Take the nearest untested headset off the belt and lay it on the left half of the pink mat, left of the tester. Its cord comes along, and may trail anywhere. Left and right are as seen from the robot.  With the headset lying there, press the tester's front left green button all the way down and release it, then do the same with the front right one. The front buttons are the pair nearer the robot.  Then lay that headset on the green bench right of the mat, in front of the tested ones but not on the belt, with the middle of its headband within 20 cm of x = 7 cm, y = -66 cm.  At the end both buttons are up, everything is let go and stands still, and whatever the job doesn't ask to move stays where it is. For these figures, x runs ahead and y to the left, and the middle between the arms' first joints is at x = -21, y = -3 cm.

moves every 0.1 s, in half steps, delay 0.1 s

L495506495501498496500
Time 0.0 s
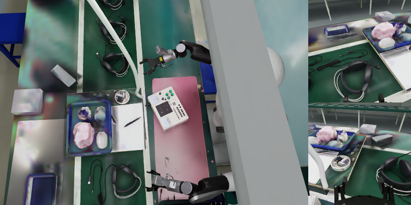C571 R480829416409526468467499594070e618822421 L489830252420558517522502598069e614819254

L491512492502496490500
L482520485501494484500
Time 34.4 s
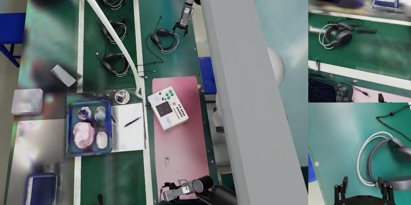C571 R543852497479589459404489524068e599756471 L515834234439576480469500595069e613741214

R502478511
R499492506
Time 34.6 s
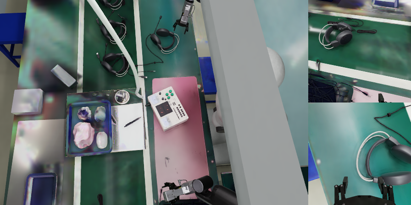C571 R543848499478589459404488525068e601756471 L515834234439576480469500595069e613741214

hold
hold
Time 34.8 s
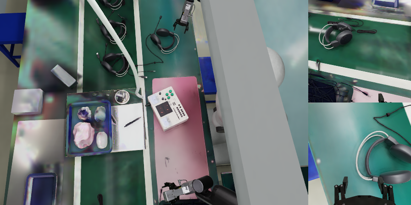C571 R543848499478589459404488525068e601756471 L515834234439576480469500595069e613741214

hold
hold
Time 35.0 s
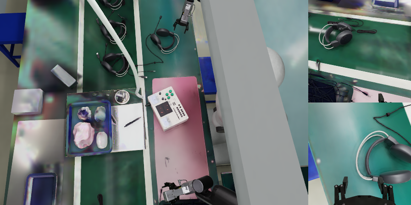C571 R543848499478589459404488525068e601756471 L515834234439576480469500595069e613741214

hold
hold
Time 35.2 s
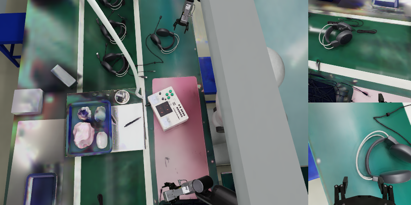C571 R543848499478589459404488525068e601756471 L515834234439576480469500595069e613741214

hold
hold
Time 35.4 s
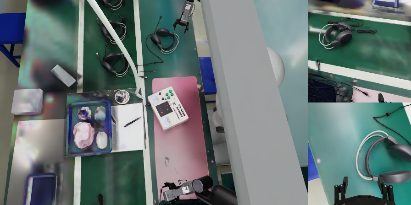C571 R543848499478589459404488525068e601756471 L515834234439576480469500595069e613741214

hold
hold
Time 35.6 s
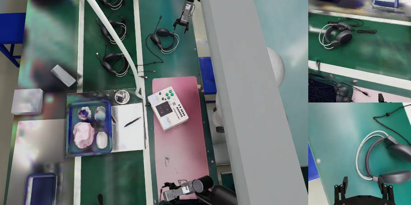C571 R543848499478589459404488525068e601756471 L515834234439576480469500595069e613741214

hold
hold
